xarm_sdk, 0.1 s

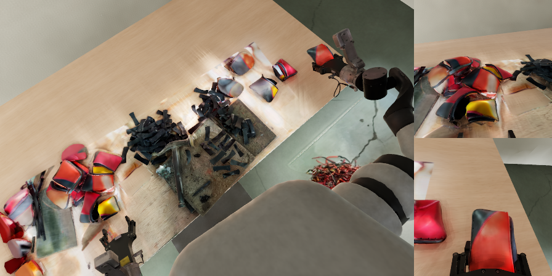R 332 -675 85, 75 -29 -59, -17 -95 25, 54. L 277 267 46, 92 -7 -39, -9 -100 -4, 70. Camera 132 19 834, 26 -19 -95, -59 -81 0
right.set_servo_cartesian([332.5, -675.1, 85.4, 157.2, -49.9, 7.7])
right.set_gripper_position(650)
left.set_servo_cartesian([277.3, 267.1, 46.3, -174.7, -66.7, -10.0])
left.set_gripper_position(843)

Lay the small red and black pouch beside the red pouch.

right.set_servo_cartesian([333.0, -679.6, 78.8, 157.3, -50.0, 7.7])
right.set_gripper_position(161)
left.set_servo_cartesian([285.6, 265.9, 45.8, -174.5, -67.2, -10.2])
left.set_gripper_position(850)
